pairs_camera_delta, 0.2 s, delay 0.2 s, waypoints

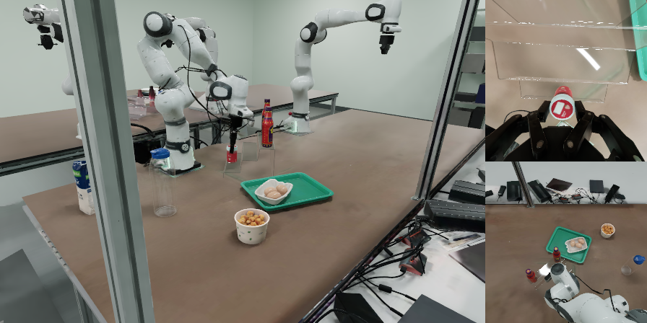R -56 -60 1606, -12 93 35, 3 35 -93, 54. Camera 614, 1 -93 -36

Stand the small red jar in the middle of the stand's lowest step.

position x=-1 y=+0 z=+0 rotation rx=+0.2 ry=-1.0 rz=+0.1 grip=+11
